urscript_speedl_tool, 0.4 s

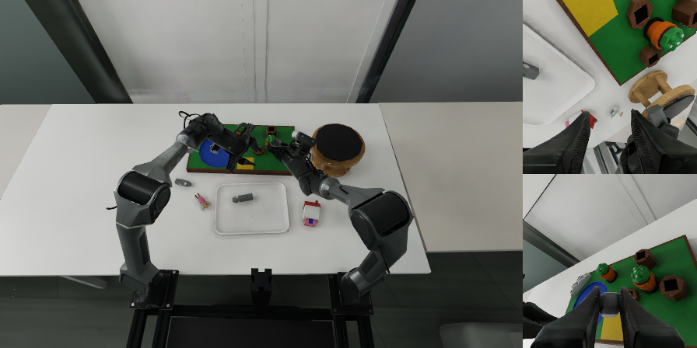R 59 732 562, -39 33 86, 76 64 10, 20. L -22 747 521, 60 79 9, 43 -41 81, 43. Camera 907, 0 86 52, 100 0 0

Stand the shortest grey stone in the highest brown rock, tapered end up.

speedl(in_tool([0.020, 0.006, 0.048, -0.09, -0.13, -0.12]), a=5) # right
rq_move(238) # right
speedl(in_tool([0.050, -0.062, 0.012, 0.24, 0.17, 0.64]), a=5) # left
rq_move(142) # left
